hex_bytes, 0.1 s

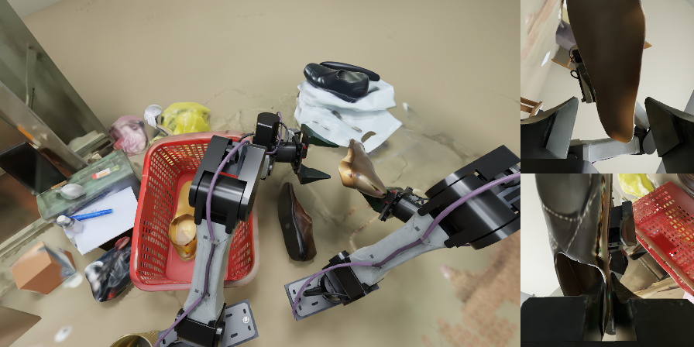R 252 610 301, -63 28 73, -35 73 -59, 5. L 181 615 379, 99 13 2, 11 -85 52, 86. Camera 895, 0 88 48, 100 0 0

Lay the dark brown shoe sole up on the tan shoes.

800800800800800800FFF7E98048198047F080D000
